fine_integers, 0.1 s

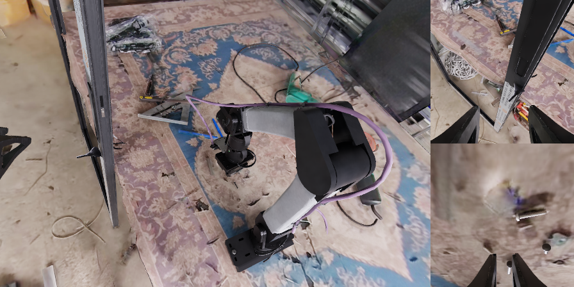R 215 -257 29, -21 -1 -98, 13 -99 -2, 12. L 310 198 297, 60 -56 -57, -68 -74 2, 38. Camera 22 23 675, 40 -36 -84, -38 -90 20
21541,-25692,2890,-31151,-2134,3283,1206,31005,19768,29699,23458,-9046,12116,3837

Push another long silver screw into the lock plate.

19523,-26491,2860,-31133,-1948,4813,1102,31002,19782,29694,23462,-9041,12119,3802
